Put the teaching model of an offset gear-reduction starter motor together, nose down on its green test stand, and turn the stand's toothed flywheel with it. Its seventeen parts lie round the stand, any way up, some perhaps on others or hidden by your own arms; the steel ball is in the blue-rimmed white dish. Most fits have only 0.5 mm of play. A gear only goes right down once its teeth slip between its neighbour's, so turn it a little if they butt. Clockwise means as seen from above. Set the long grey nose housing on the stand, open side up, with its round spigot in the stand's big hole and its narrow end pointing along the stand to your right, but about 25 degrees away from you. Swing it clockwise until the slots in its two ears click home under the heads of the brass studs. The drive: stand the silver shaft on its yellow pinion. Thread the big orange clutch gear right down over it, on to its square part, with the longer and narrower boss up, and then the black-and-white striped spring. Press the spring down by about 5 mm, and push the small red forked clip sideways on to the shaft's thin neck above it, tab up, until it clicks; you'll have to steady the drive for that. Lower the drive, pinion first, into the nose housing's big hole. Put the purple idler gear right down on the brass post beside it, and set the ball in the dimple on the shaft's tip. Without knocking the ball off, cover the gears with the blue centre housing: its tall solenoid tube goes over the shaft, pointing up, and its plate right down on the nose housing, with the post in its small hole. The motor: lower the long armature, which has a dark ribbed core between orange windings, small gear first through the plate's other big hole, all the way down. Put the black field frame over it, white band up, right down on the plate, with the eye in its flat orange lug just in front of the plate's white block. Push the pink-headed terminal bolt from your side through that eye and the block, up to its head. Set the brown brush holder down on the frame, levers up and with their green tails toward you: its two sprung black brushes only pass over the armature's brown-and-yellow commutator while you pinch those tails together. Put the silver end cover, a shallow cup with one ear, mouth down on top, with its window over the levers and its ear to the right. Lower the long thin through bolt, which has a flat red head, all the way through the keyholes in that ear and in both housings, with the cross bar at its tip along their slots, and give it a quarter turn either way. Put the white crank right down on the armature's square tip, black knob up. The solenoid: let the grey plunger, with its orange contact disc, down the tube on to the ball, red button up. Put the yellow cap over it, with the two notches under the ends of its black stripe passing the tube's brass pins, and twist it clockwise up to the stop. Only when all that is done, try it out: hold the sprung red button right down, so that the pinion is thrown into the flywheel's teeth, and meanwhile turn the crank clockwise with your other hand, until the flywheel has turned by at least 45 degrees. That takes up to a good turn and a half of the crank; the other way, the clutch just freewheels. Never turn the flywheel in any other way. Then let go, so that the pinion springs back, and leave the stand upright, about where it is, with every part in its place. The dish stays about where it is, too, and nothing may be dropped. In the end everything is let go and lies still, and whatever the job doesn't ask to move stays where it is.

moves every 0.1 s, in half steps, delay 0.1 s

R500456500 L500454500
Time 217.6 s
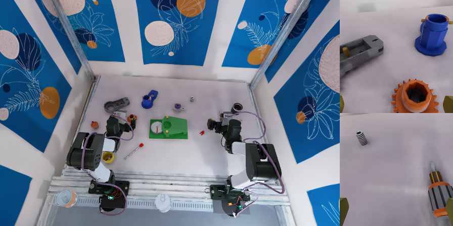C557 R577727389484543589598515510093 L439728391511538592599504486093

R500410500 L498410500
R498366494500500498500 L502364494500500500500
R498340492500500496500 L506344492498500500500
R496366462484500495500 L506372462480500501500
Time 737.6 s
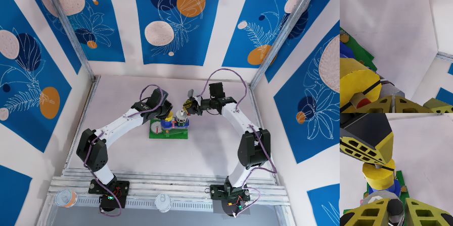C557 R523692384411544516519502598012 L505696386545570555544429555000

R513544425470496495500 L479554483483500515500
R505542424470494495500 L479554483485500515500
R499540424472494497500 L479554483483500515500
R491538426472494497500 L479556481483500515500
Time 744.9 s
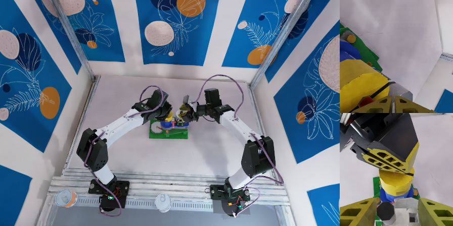C557 R517693377413545519521499598038 L504698385544573553546431556000

R526482491 L502476498
R553470488 L500466498
R559464485 L500462498
R571452479 L494440492
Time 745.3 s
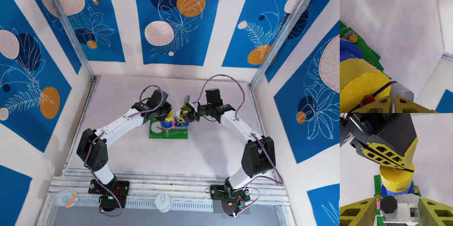C557 R520693377413546519521501598038 L504698384543574552546432557000

R567442471504494504500 L491426488
R561430467508492506500 L487416487506500496500
R543436470508492508500 L489424488506500496500
R521450471508490508500 L489420488508500494500
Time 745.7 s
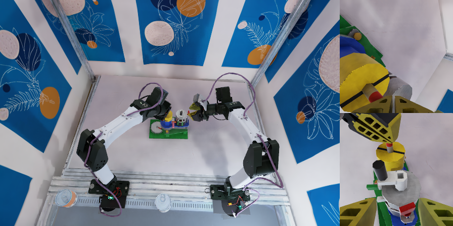C557 R530690376415548520524502597038 L503695383541576550548436559000

R507462474506490508500 L490410490512500489500
R503464480506492508500 L494402494515500487500
R503462484508494508500 L496396496517500485500
R503460486508494508500 L498390500519500483500
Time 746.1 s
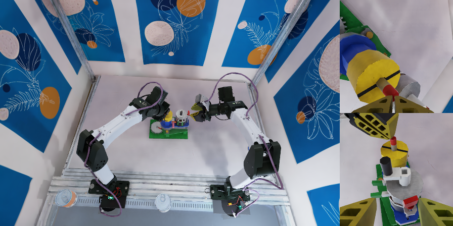C557 R532689375414548518522503598038 L500694380538580546551440562000

R503464488508496508500 L498390500521500483500
R504472492506496506500 L498394500521500483500
R502488496 L498396500521500483500
L498396502521500483500
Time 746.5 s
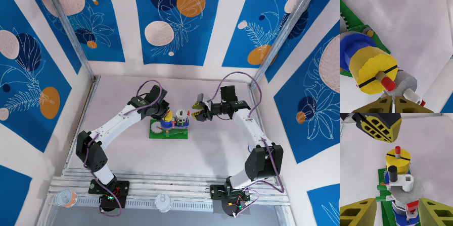C557 R532684373412544518519499598038 L499691379538581546551441563000

R500506502 L500400504521500483500
R500508502 L500406504521500483500
R500508502 L502410506521500483500
R500508504 L502412506521500483500
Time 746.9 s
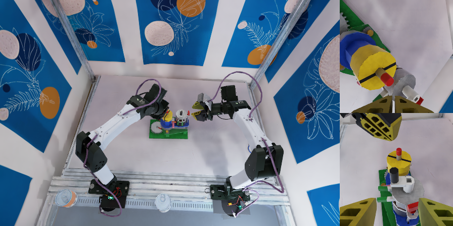C557 R532684373412544517519499598038 L499690379537581545551441563000

R500508502 L502410508521500481500
R500506502 L504410508523500481500
R500506502 L504420506521500483500
R500506502 L506446506515502487500
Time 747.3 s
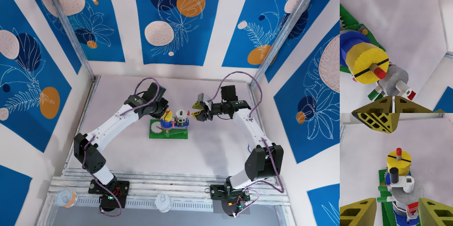C557 R532684373412544517519499598038 L499682378541576550548435559000

R500506502 L506476510508500494500
R500506502 L509498512
R500506502 L508506508
R500506502 L506508508
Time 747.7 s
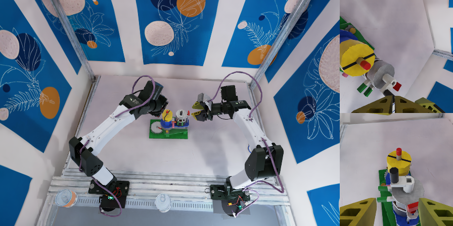C557 R532684373412544517519499598038 L499677379544572553546431556000

R500506502 L504510506
R500506502 L504512504
R500506502 L504512504
R500506502 L502508502
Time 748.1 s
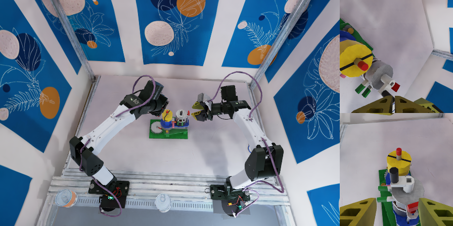C557 R532684373412544517519499598038 L500678379544573553546431557000

R500504502
hold
hold
hold
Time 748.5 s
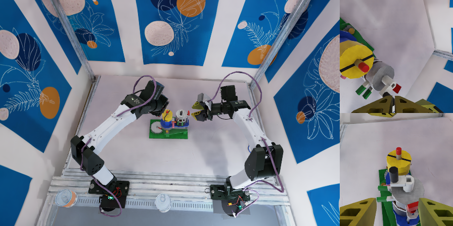C557 R532684373412544517519500598038 L500678379543573553546432557000

hold
hold
hold
hold
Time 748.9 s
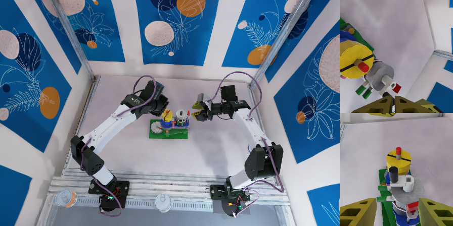C557 R532684373412544517519500598038 L500678379543573553546432557000

hold
hold
hold
hold
